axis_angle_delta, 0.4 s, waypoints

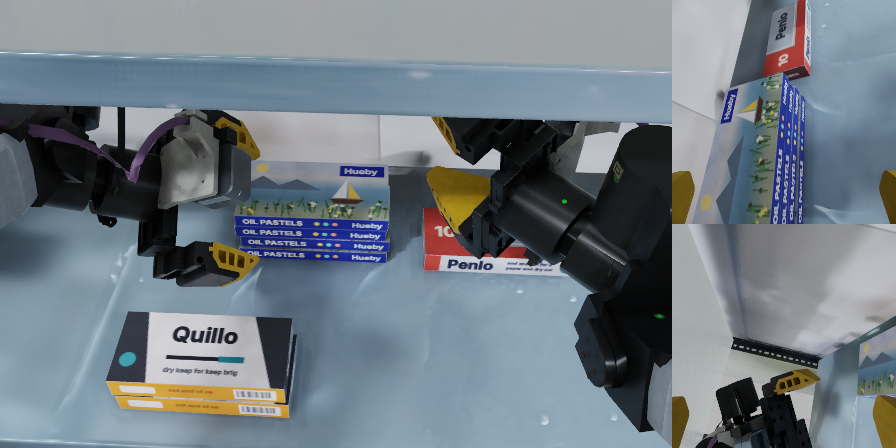R 333 -73 201, 71 70 4, 20 -15 -97, 93. L 333 92 120, 32 -81 -49, -89 -7 -46, 92. Camera -112 -11 558, 70 4 -72, 5 -100 0

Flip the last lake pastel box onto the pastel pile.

right position: 0.0 0.0 0.0; rotation: -0.70 0.41 -0.58 0.3; gripper: 9.3
left position: -0.6 0.4 -0.4; rotation: 0.94 0.05 0.34 4.7; gripper: 9.3
